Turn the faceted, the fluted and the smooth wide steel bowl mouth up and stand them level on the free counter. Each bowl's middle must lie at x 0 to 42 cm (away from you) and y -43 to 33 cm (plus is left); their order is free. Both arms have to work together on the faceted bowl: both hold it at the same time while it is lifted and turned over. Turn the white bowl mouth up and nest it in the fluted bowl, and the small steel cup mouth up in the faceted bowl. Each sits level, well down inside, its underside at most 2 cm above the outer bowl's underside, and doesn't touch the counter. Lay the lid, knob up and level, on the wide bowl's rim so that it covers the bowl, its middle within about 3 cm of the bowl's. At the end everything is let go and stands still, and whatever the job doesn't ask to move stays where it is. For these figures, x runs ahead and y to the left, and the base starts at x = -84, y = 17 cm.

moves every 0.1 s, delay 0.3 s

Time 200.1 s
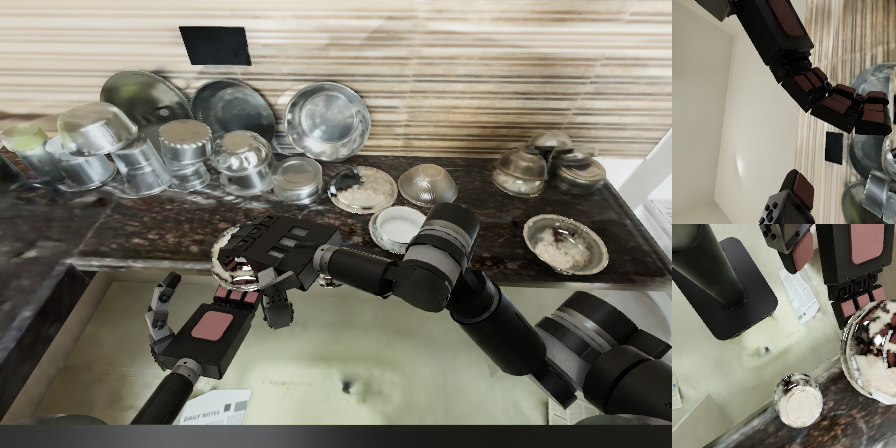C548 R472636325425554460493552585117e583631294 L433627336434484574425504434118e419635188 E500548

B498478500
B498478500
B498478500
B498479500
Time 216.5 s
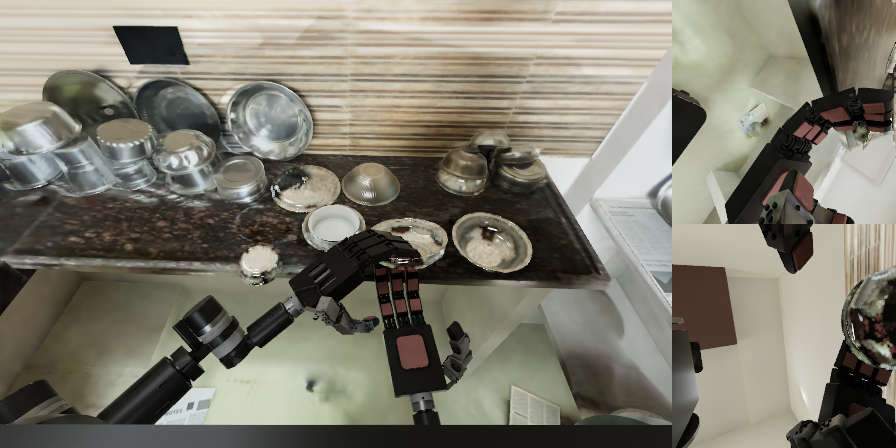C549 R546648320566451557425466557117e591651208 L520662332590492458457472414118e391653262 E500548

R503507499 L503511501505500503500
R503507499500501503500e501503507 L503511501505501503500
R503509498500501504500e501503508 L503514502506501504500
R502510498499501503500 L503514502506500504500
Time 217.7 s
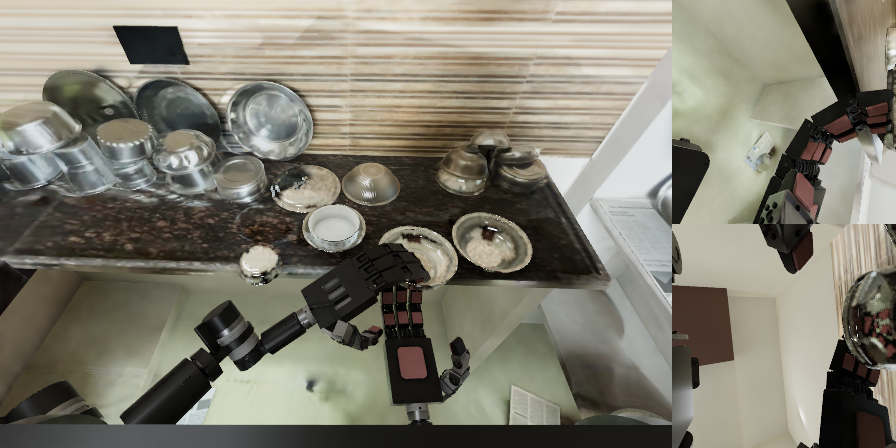C548 R551658319574461554433459562117e588650214 L525675335589517457458490410118e400650264 E500548

R499504500 L500508500
R499505500 L500507500
R499507500500501499500 L500506500
R499509499500501498500 L500505500
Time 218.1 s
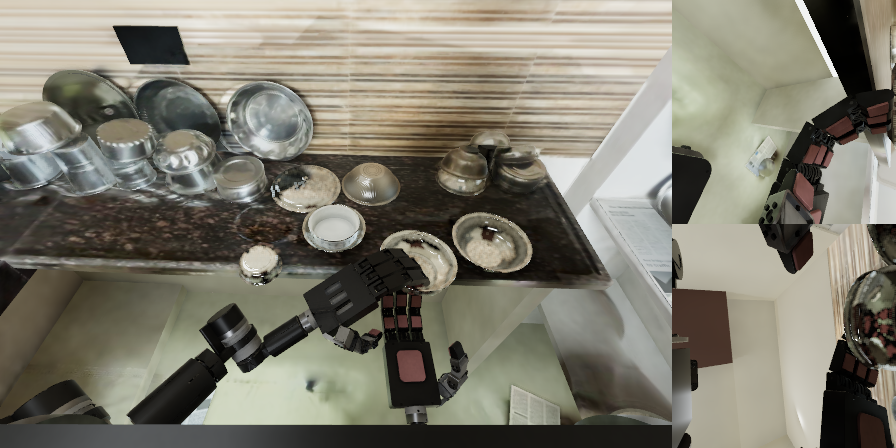C548 R552662319576463554435459563117e588651217 L525679336588520457458492410118e403649264 E500548

R499510499500500497500e501503510 L500504500
R499510499500500497500e501503511 L499503500
R498505500 L499500502
L499497504500500501500
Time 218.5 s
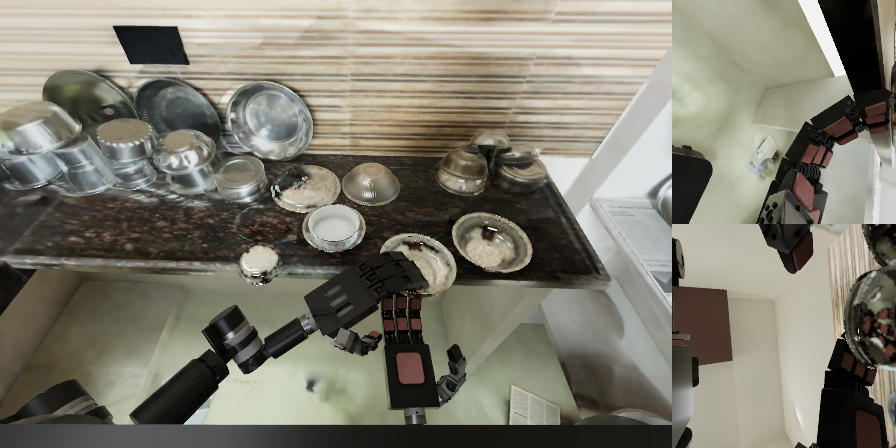C548 R552665319575461553434460564117e586651220 L525682335588520457458492410118e404649264 E500548

L499497506500500502500
L499498507499500502500
R501500500 L501498510499497503500
R503500500 L503497512499495503500
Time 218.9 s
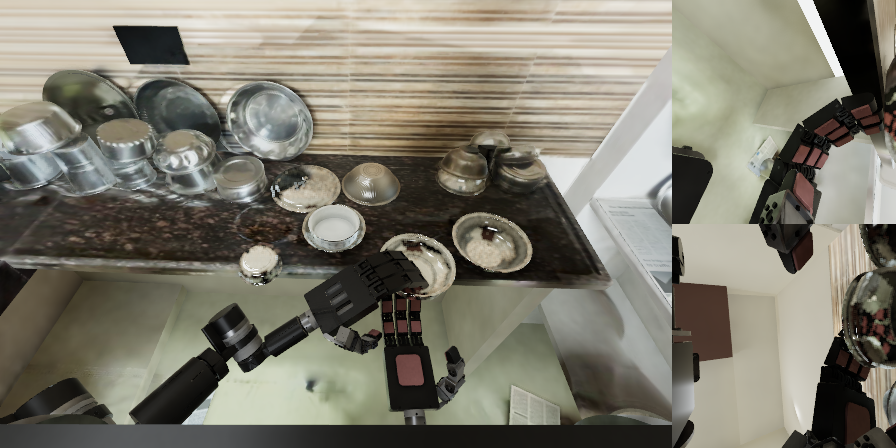C548 R551667318574460553433461564117e587651222 L525681337588520457458491410118e404649265 E500548

R503501499 L505497512498496502500
L503499507499498501500
R502500500e507503503 L502498507499497502500
R504500500e509503502 L504498511498495502500
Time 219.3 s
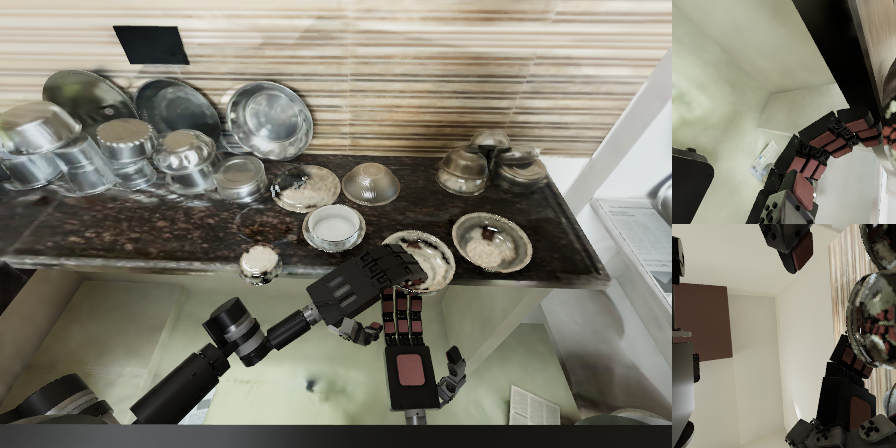C548 R552667318574460553433461564117e587651222 L526680341589523461463488408118e404649266 E500548

R503500500 L505498513499495502500
R503500500 L503499508499497501500
R504500499 L503499508499497501500
R505501499 L504499512499496502500
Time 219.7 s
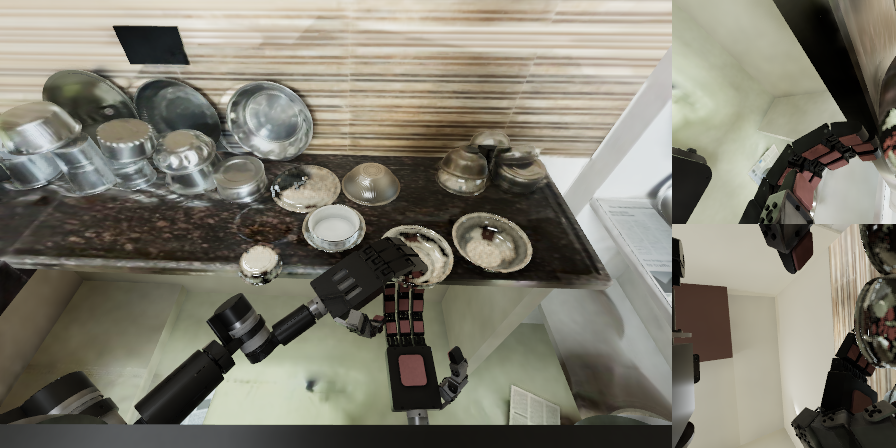C548 R553667318574460553433461564117e589652223 L527679345590525465468486406118e406648267 E500548

R506501499 L504498513499497501500
R507501498 L504498513499497501500
R508501497 L504499514498496501500
R508501498 L504499513498496501500
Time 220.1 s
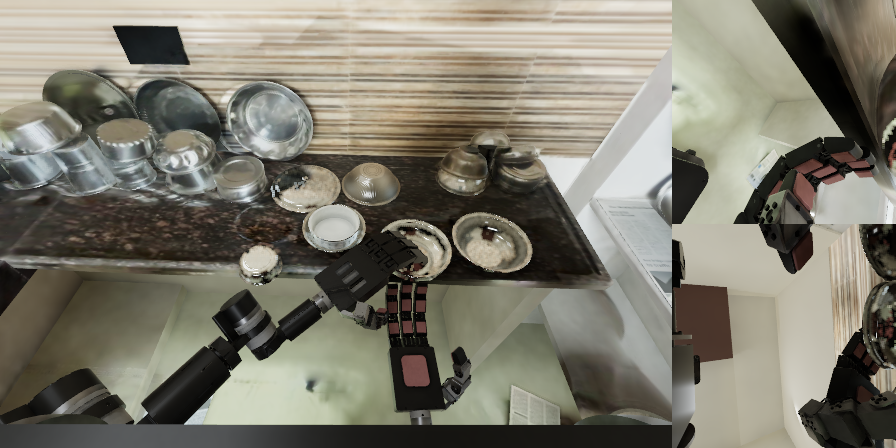C548 R555667318574460553433461564117e591652222 L529678349592526470473484405118e409647268 E500548

R505501499e509503502 L502499508
R506501498e510503502 L503499508499498501500
R508501496 L504499512499497502500
R510502495 L504498513499497502500
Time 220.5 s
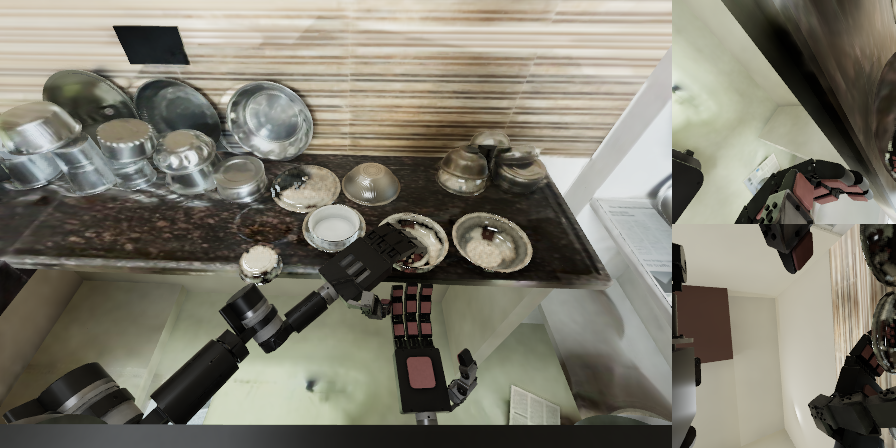C548 R558668317575460553434461564117e594653220 L531677355593527474478482404118e413644270 E500548

R507501497 L503499509
R507501496 L502499506499497501500
R510501494 L502498505498497501500
R510497492 L502494501498498501500
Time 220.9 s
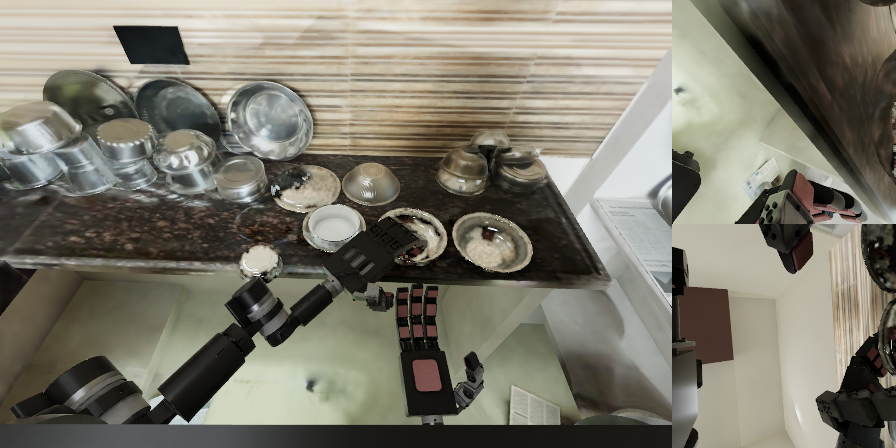C548 R561668316574460553433461564117e598653220 L532676359593529477482480404118e416643272 E500548

R508494491 L500490500498498502500
R508494491 L499489498498498502500
R507495493 L499491499
R505493493500500500492e512500495 L499491499499500502500
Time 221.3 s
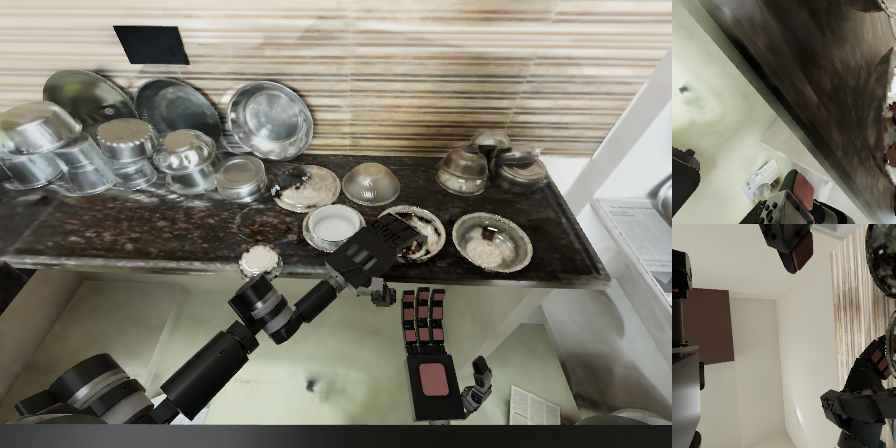C548 R564667313574460553433461564117e602653217 L533674360593530479486478404118e417642273 E500548

R504491492500500500492e513500494 L498488498
R503490492 L497486498
R504490492 L497487498499499501500
R504490492 L498487498
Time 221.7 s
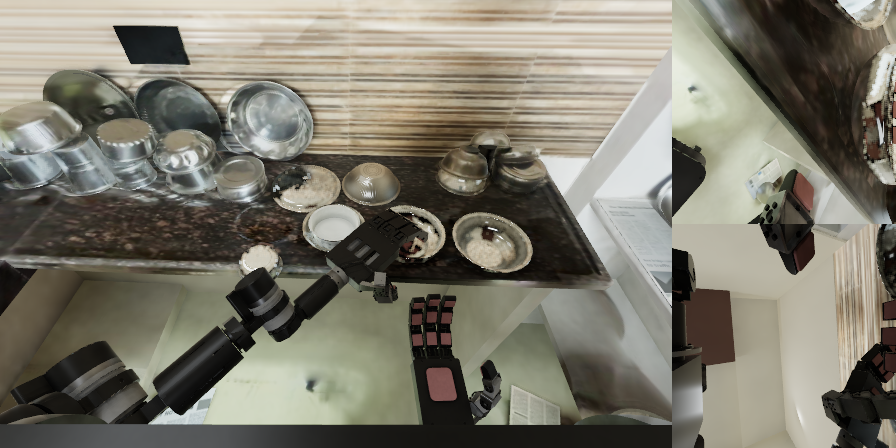C548 R567664310574460553433461564109e606653213 L533670360593532480488475404118e412642277 E500548

R504491492 L498487498499500501500
R504491492 L497487498
R504491492 L497488499500499501500
R503491493 L498489499499499501500
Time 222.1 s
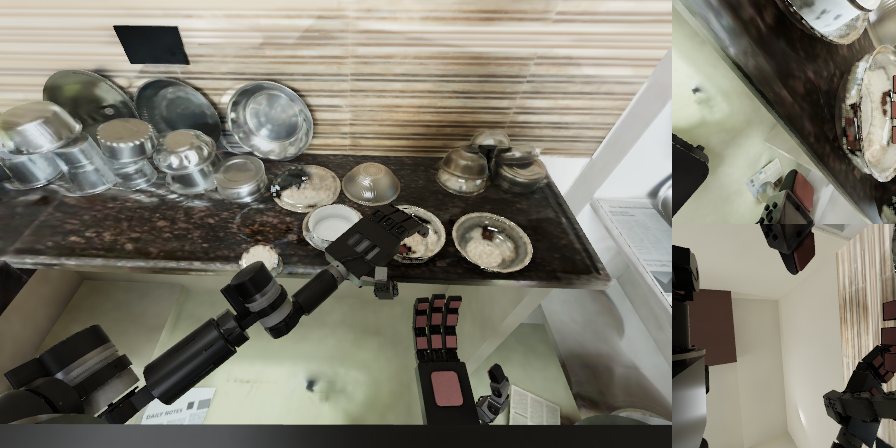C548 R568659306574460553433461564109e610652209 L532664358592533480489474404118e407641282 E500548

R502491493 L498489497
R501496496 L498494499
hold
hold
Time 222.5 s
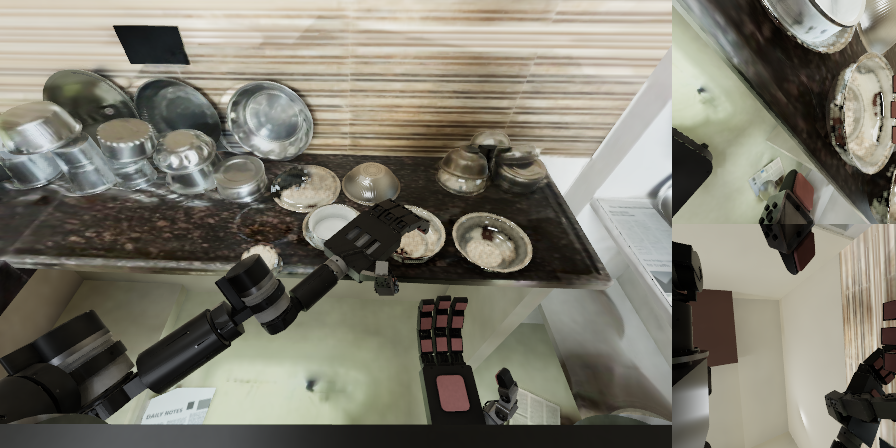C548 R569655303574460553433461564109e613651205 L531659357592534480490472404117e404638287 E500548

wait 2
L491496505e492500503
L468486515500497498500e473501505
L442473523501494495500e452503505
L425465524503493495500e438502502
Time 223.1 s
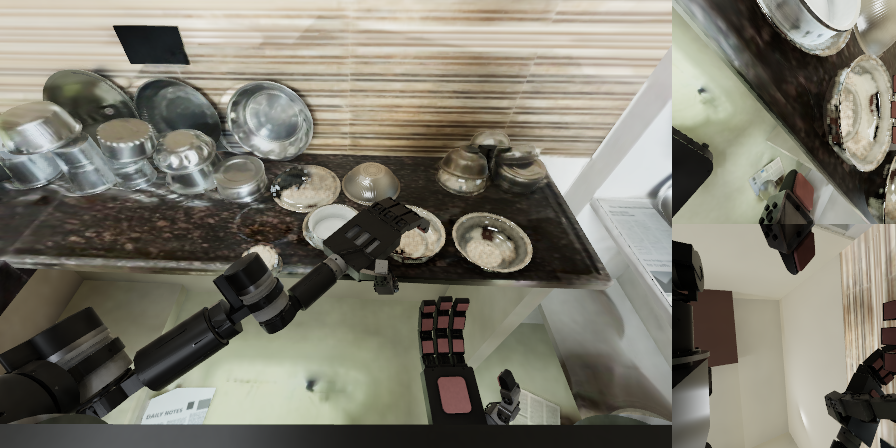C548 R569655302574460553433461564109e613650204 L530657357592534480490472404117e401638288 E500548

L422463518504494497500e435499499
L433468510504496498500e444497496
L457480504502497498500e464497495
L482493502e486499498
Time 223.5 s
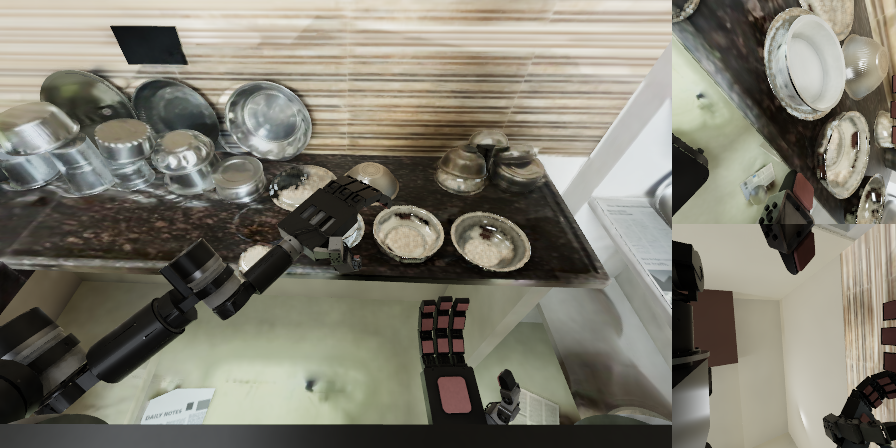C548 R569655302574460553433461564109e613650204 L505645366595529488495476403117e383638290 E500549

L497499501
hold
hold
hold
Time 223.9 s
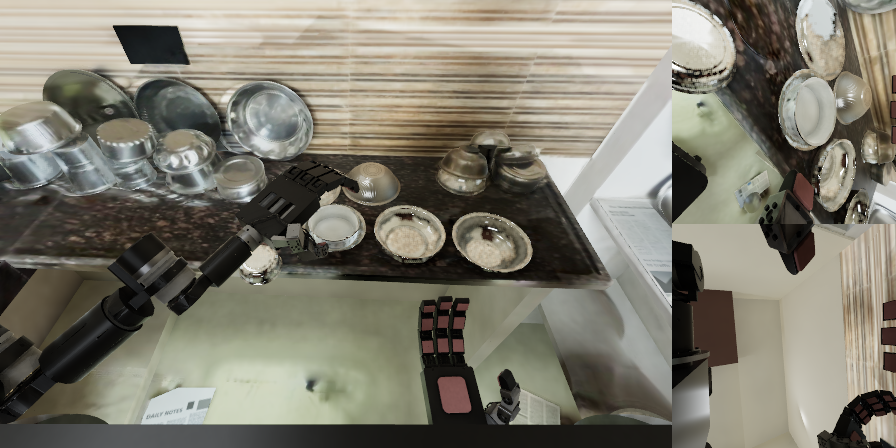C548 R569655302574460553433461564109e613650204 L491638368596527492498478402117e369638289 E500549

L487505499499498502500e492502495
L454518495497492505500e474507479
L420531486494486509500e457510461
L403537475492484513500e450508451
L411533469492487514500e454503453
L441522476495492510500e470500467
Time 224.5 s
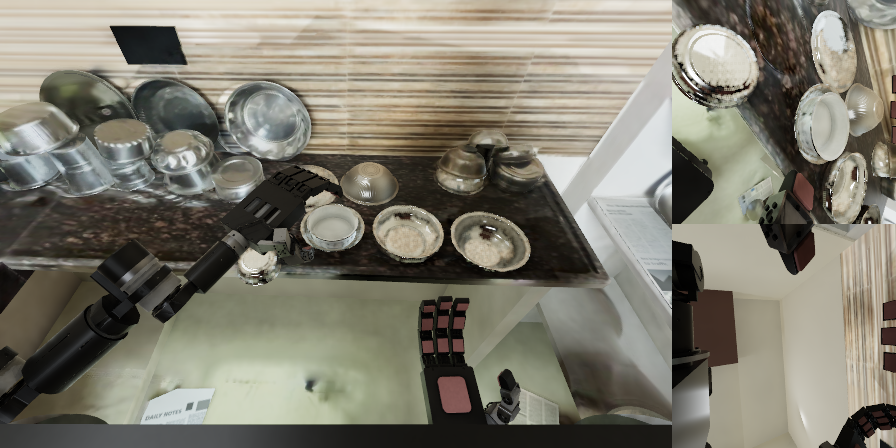C548 R569655302574460553433461564109e613650204 L477643366594533499508475403118e363639283 E500549

L477509489498497503500e488500486
L496502497
hold
hold
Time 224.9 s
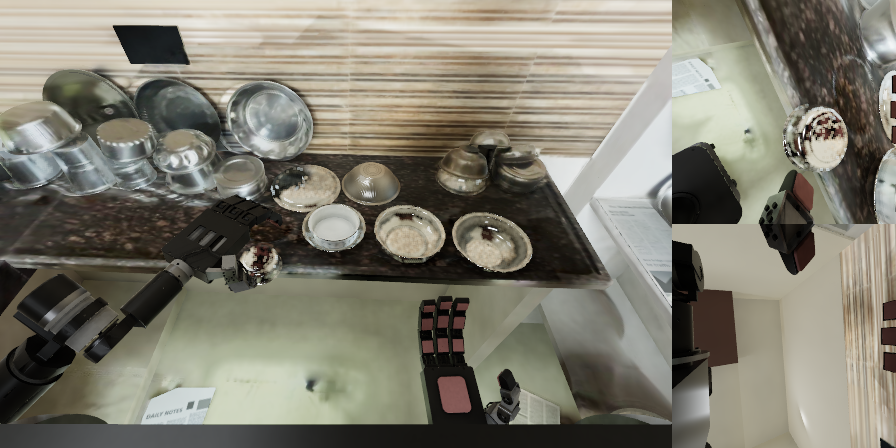C548 R569655302574460554433461564109e613650204 L447654357587548511528470409118e347640268 E500549

hold
R499499502500500499500e501500500
R494496507500499497500e501502504
R488492514501497495500e502503509
R481488521502495493500e502505515
R475483528503495490500e502506520
